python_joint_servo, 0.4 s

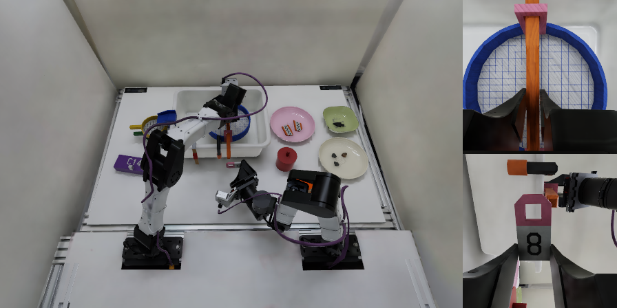R joints 69 113 23 87 39 -89, 259 -8 120, 87 50 -2, 1 3 100, 36. L joints -34 122 103 -28 -26 -25, 486 43 138, 76 1 -65, 2 -100 1, 14. Camera -201 36 959, 52 0 -85, -1 -100 0
right.servo_j([1.200, 1.969, 0.407, 1.523, 0.679, -1.559])
right.gripper.move(0.036)
left.servo_j([-0.601, 2.129, 1.792, -0.482, -0.458, -0.436])
left.gripper.move(0.014)

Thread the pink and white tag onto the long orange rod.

right.servo_j([1.186, 1.976, 0.441, 1.552, 0.657, -1.576])
right.gripper.move(0.000)
left.gripper.move(0.000)
